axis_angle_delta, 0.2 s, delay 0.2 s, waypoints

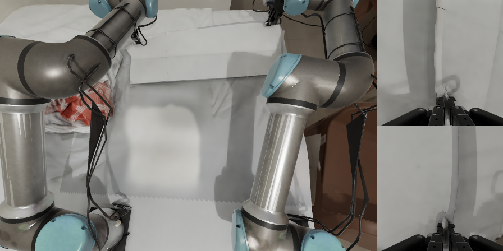R 948 -333 92, 26 4 -97, 96 12 26, 9. L 826 304 73, 1 -5 -100, -96 -27 0, 9. Camera 81 1 757, 41 4 -91, 6 -100 -2

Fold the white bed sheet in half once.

right position: 0.4 -0.2 -1.0; rotation: -0.63 -0.68 -0.38 0.2; gripper: 0.0
left position: 0.2 0.0 -0.8; rotation: 0.96 -0.27 0.05 0.2; gripper: 0.0
